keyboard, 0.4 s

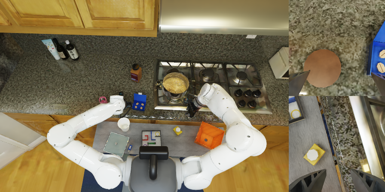R 276 1038 495, -25 97 8, 31 0 95, 30. L -166 1090 581, 0 88 48, 100 2 -2, 83. Camera 1172, -1 86 51, 100 1 0

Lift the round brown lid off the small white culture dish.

L> a21 f6 s8 k3 e2 l1
